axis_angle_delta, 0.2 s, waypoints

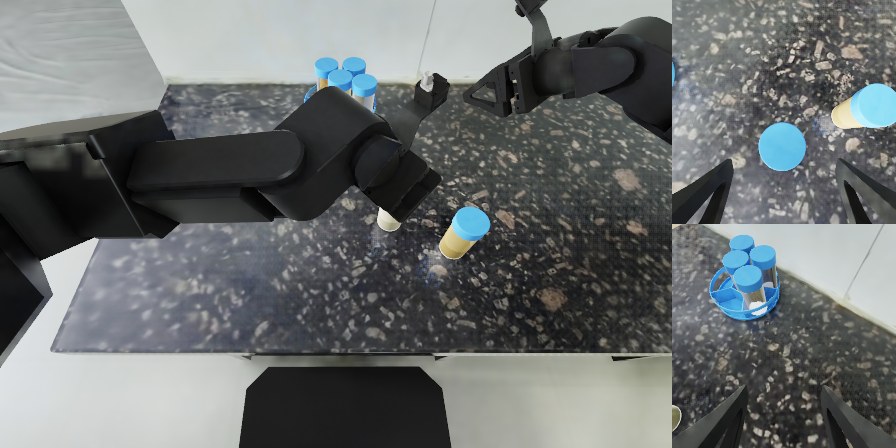R 637 -205 159, 58 49 -65, 64 -77 -2, 56. L 477 -56 134, 36 -44 -82, -77 -64 1, 79. Base. Camera 219 25 458, 50 0 -87, 0 -100 0

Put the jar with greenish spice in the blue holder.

right position: -0.9 -1.3 0.4; rotation: -0.30 0.44 -0.85 0.6; gripper: 5.7
left position: 0.2 0.0 -0.1; rotation: -0.09 -0.93 0.36 0.2; gripper: 8.0
base: 0.0 0.0 0.0
